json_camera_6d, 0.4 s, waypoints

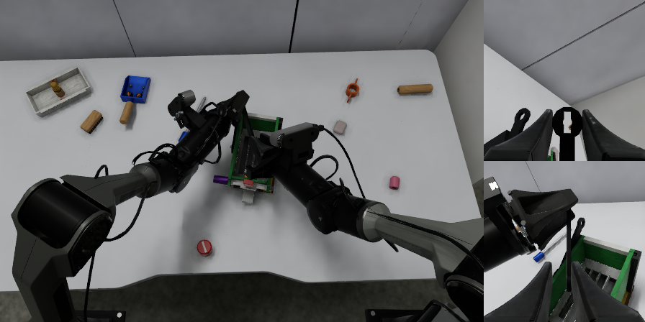R 35 -38 768, -53 -56 64, 84 -27 46, 17. L -8 -126 805, 59 -70 41, 43 -16 -89, 29. Camera 853, -1 -40 -92
{"right": {"position": [0.035, -0.038, 0.768], "rotation": [0.079, -0.785, -0.614, 0.845, -0.274, 0.459], "gripper": 0.017}, "left": {"position": [-0.008, -0.126, 0.805], "rotation": [-0.688, -0.696, -0.204, 0.427, -0.161, -0.890], "gripper": 0.029}}

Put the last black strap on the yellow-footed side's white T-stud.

{"right": {"position": [0.039, -0.037, 0.768], "rotation": [0.083, -0.790, -0.607, 0.851, -0.261, 0.456], "gripper": 0.018}, "left": {"position": [-0.008, -0.126, 0.805], "rotation": [-0.687, -0.697, -0.206, 0.429, -0.160, -0.889], "gripper": 0.000}}
